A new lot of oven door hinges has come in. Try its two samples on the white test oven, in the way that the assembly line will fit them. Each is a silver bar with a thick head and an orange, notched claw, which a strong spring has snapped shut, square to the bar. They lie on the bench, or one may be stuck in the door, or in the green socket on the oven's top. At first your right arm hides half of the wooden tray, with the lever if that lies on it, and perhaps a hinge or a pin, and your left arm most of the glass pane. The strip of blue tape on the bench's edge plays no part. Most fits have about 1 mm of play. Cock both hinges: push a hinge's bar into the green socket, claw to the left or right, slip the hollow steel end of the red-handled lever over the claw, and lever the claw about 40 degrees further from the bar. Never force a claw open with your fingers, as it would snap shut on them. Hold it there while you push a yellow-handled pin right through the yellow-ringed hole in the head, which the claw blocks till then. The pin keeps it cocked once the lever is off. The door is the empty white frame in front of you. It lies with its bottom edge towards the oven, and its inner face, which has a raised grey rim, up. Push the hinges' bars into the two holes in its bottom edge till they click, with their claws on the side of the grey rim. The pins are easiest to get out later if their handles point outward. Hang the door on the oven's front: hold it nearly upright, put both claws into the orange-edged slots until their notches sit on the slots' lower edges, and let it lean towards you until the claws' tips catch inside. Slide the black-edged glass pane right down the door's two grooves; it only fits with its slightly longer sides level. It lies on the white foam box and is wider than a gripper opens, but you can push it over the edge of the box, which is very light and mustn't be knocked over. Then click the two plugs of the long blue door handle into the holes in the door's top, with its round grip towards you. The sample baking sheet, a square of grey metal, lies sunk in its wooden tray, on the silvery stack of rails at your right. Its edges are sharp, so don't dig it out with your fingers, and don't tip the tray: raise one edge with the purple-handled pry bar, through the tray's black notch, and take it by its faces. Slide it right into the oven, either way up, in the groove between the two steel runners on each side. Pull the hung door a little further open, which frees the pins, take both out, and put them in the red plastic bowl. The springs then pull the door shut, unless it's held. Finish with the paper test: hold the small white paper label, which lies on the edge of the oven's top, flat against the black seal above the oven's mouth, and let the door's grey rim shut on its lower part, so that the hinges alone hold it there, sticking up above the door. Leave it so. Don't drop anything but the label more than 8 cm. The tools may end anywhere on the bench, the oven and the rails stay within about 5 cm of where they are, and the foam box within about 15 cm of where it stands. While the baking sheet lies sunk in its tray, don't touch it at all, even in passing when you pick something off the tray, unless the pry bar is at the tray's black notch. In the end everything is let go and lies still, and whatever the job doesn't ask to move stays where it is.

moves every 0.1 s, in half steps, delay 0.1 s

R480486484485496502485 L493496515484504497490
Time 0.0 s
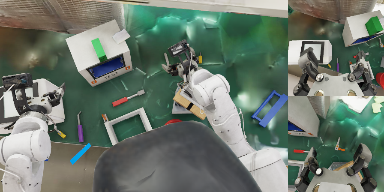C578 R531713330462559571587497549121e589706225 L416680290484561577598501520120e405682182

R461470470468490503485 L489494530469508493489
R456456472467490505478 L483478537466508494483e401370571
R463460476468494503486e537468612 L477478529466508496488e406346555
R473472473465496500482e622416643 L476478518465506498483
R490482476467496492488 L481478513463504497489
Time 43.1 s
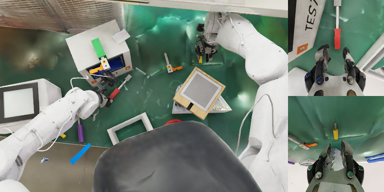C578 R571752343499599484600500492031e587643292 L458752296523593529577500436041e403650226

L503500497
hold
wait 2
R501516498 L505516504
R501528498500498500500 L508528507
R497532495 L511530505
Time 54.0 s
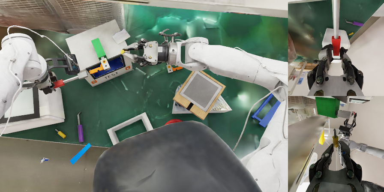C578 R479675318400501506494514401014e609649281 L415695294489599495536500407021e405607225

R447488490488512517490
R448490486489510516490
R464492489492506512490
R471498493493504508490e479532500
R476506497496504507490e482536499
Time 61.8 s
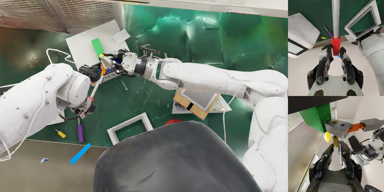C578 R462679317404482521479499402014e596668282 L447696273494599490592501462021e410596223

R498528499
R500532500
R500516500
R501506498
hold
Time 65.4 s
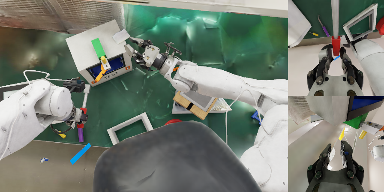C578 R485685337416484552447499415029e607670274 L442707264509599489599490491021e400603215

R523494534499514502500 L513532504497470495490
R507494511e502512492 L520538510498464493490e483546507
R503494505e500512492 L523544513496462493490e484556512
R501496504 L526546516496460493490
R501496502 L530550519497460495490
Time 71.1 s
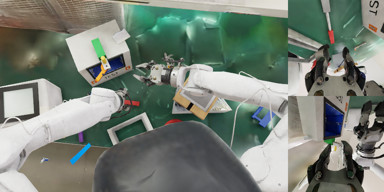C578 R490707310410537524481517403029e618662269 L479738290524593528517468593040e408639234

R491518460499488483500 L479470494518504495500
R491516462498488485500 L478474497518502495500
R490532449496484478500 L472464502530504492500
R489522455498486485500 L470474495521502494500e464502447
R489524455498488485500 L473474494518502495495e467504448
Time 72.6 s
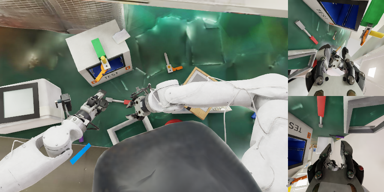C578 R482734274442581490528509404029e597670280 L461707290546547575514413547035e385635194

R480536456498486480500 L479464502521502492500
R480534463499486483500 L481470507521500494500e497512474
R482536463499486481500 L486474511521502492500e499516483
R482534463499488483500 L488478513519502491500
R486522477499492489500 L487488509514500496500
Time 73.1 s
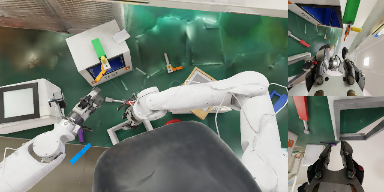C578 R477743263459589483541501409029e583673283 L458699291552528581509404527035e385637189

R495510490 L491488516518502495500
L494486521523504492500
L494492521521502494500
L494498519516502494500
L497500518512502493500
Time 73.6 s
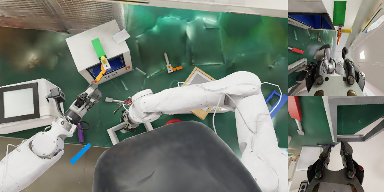C578 R477744262461590482542500409029e579674283 L456695295555511583504401510035e385640192

L497500516512500495500
L500500515511500497500
L500500515509500497500
L497498516510500495500
L497498511507500496500
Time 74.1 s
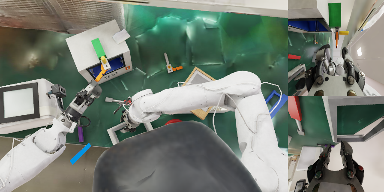C578 R477744262461590482542500409029e579674283 L456695298557501582501400501035e386643196

L498502506
Le500510494
Le500508494
L495500503
L495500503
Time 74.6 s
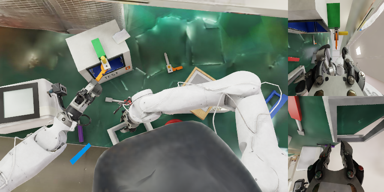C578 R477744262461590482542500409029e579674283 L457695299557499582500400499035e387645196

L497498503
hold
hold
hold
hold
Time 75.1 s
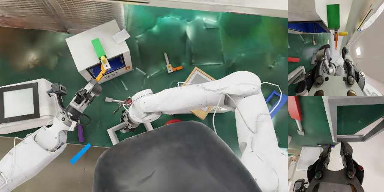C578 R477744262461590482542500409029e579674283 L456695299557499582500400498035e387645197

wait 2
R492520498 L515500521
R485538495 L528498538
R490532493 L529496530
R490526491 L524496526
R488526492 L521498527
R488526490 L524496526e509516517
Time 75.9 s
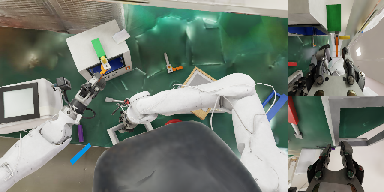C578 R474751261461590482542500409029e576676282 L461695307556499583500400499035e389647203

R493516494 L514498517e505514506
R497506495 L513500512
R499502496 L515500513
L513498512
L511498512
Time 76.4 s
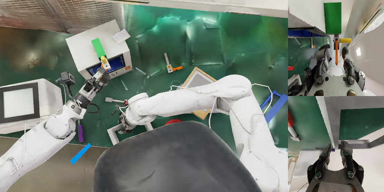C578 R473753261461590482542500409029e574678281 L464695310556499583500400499035e391649206

L509498511
L512498510
L511498512
L510498509
R500500500500500500471 L505498504499500502465
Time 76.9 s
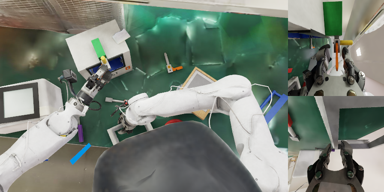C578 R473754260461590482542500409029e574678281 L466695313556499583500400499035e392650208

R500500500500500500471 L502498501499500502465
R500500500500500500483 L502496499500502500478
R500500500500500500488 L502500499500502500482
R500500500500500500488 L502500499500502500482
R500500500500500500488 L502500499500500500482
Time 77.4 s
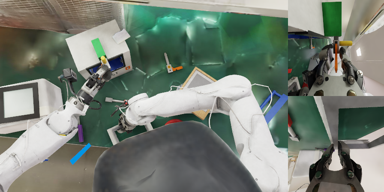C578 R473754260461590482542500409013e574678281 L466695313556499583500400499019e392650208

hold
hold
hold
hold
L507500483498502499490
L512498466496504499490
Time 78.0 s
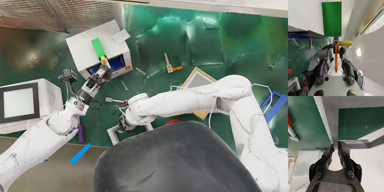C578 R473754260461590482542500409013e574678281 L466695312556500583500400499019e391649207

L521498446
L525498437
L517498457
R501496498502500501490 L515496463503502503490
R501494498506500502490 L517492459508504507490
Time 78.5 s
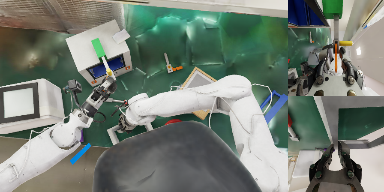C578 R473753260461590482542500409013e575678281 L471695301558501581501400500019e389649203

R504486495511500505490 L517488465515512513490e495502475
R506478493515502507490 L511484478521516521490e495500482
R508472488518500510490 L505480491524516524490
R507468485522498511490 L507482492524518524490
R507468483522500511490 L507482492527518523490
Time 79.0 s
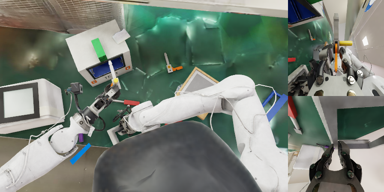C578 R474748259455589496541517410013e578677281 L477692293571499571518404481019e388648199

R507468483522500511490 L505484491527518523490
R508466481522498511490 L507488490525518522490
R507466483522498511490 L507488490527518523490
R503478489512500508490e508508494 L509490490527518523490
R500492494e506508493 L509492492527518523490
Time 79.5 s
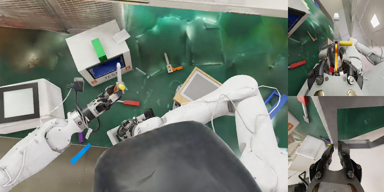C578 R475742256448585511539535415012e580677281 L479690289581500558530415458019e388646200

L508494494527518523490
R499496502 L507498496527518521490e503506503
R499496504 L505500497527518521490e503510505
R499496504 L503506497527518521490
R498496501 L498508499527518521490
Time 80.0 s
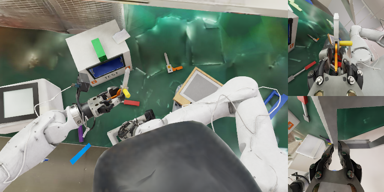C578 R475742255447584512539536415012e581678280 L482691286590506543537435433019e388646202

L493508502526520518490
L486508504526520518490
L482512505526520518490
L475514505526522518490
L471514506524524518490
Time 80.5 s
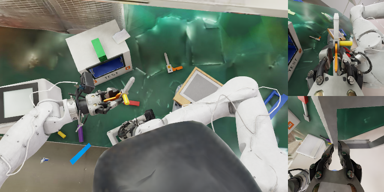C578 R475741255447584512539536415012e581678280 L479696284595516527531459414019e390646206

L467514507524524518490
L465514506523524515490
L461514503521526515490
L458518500520528516490
L454520501521528521490
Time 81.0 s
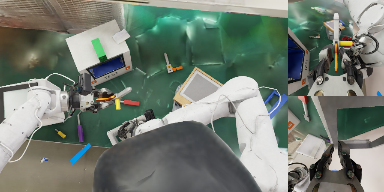C578 R475741255447584512538536415012e581678280 L470702283596528505510484402019e393642215

L456520499520528518490
L459518498518530518490
L459518498518528516490
L461518499518528516490
L461518497518528516490e528470538
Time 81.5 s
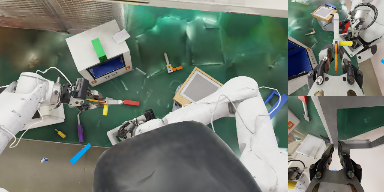C578 R475741255447584512539536415012e581678280 L460708281589543487486499401019e398636224

L468518497520528516490e530464538
L465522492519530520490
L469520491517530520490
L475518494518528518490
L479518494518528518490
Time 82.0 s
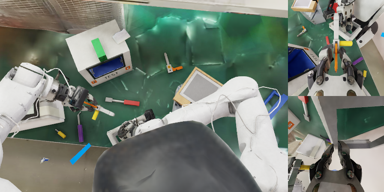C578 R475741255447584512538536415012e581678280 L451714278575560473459511409019e404630230

L481520492519528520490
L488520492519528520490
L493518494517528520490
L497518495519526520490e512468508
L502518494519526520490
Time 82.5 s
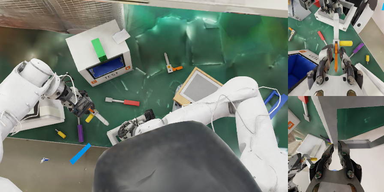C578 R475741255447584512538536415012e581678280 L447721276555578469436515425019e406625232

L504518495518526522490
L509518497518526524490
L515514498518524524490
L516512501520524525490
L520510502520524525490
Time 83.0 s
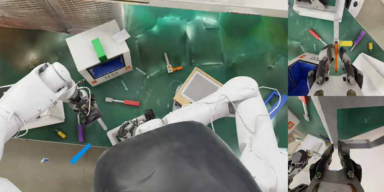C578 R475741255447584512538536415012e581678280 L447726276529592474418509443019e409618234

L524508503517524526490
L520514504512516516490
L513518504507508506490
L503520503503502503490
L504516501501502502490
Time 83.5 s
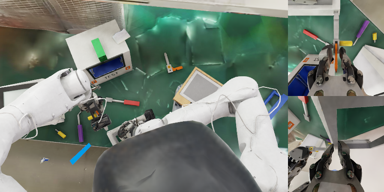C578 R475741255447584512538536415012e581678280 L450731277511598483410502456019e414616237

L503512503e517498512
L503512503501502502490e519496512
L498510506
L501510504501502502490
L501510502
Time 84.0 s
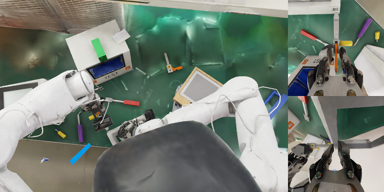C578 R475741255447584512538536415012e581678280 L451734278508598484410501457019e416616239

L502506501
hold
hold
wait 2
L504502495502498501490
L505504489502496499490
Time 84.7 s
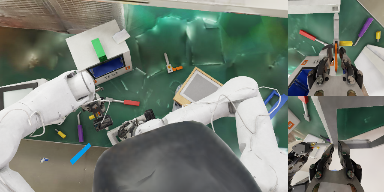C578 R475741255447584512538536415012e581678280 L451735278507599485410500457019e416617239

L508506481
L507506483
L510508480
L511508476
L514512467e501494498
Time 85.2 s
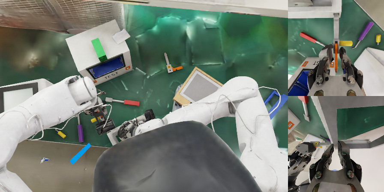C578 R475741255447584512538536415012e581678280 L453737274508599486410501456019e415618238

L518514462e501494498
L518514462
L515512465
L513510471
L511508476501498498490
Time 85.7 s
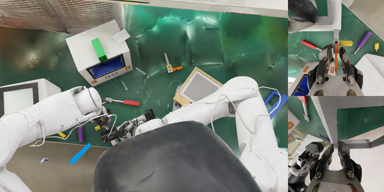C578 R475741255447584512538536415012e581678280 L457740266508599486410501456019e414618238

L508506480e506494502
L508506481e509490505
L507504485
L507504483
L508504481498498499490
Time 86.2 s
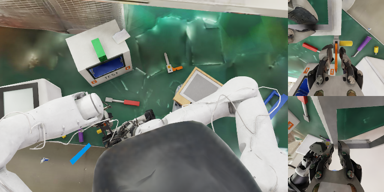C578 R476742255447584512539536415012e581678280 L458742263509599488410502455019e415617238

R499498504 L508506480
R499498504 L508506481
L503502489e507496504
L502500492e507494504
L502500494
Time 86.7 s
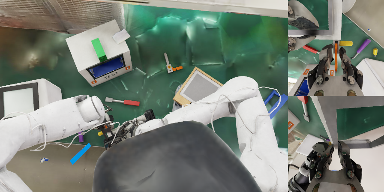C578 R475741255447584512539536415012e581678280 L459742261509599487411502455019e415618238

L502500494
L502500494
L502500494
L502500494
L502500494
L501500496
L501502496
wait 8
L501500496498500499514
L501500496498500499514
L501502498500500500512
R500500492 L496502507
